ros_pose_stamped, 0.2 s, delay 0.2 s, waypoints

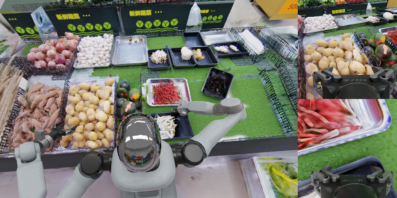R 472 -322 -34, 31 -4 -95, -32 -95 -6, 102. L 297 474 285, 76 -29 -58, -35 -94 1, 102. Camera -145 -23 1237, 53 -3 -85, -7 -100 -1
right_pose: {position: {x: 0.4723, y: -0.3220, z: -0.0344}, orientation: {x: -0.974, y: 0.163, z: -0.157, w: 0.005}}
right_gripper: {position: 0.1018}
left_pose: {position: {x: 0.2970, y: 0.4741, z: 0.2846}, orientation: {x: 0.876, y: -0.154, z: 0.450, w: 0.085}}
left_gripper: {position: 0.1018}

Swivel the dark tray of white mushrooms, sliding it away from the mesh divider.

right_pose: {position: {x: 0.4731, y: -0.3771, z: -0.0349}, orientation: {x: -0.978, y: 0.136, z: -0.159, w: -0.004}}
